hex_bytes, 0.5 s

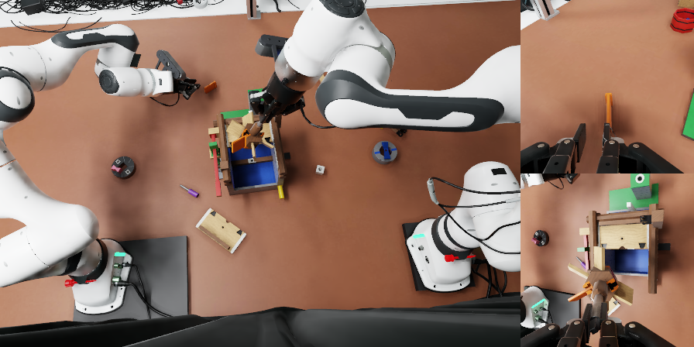R 4 737 417, -34 94 -3, 93 34 12, 13. L -253 1101 762, 55 70 45, 60 5 -80, 23. Camera 1171, -1 94 35, 100 1 0

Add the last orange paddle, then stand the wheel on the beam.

800800800800800800FF680180B8057F47FE7F0BA7
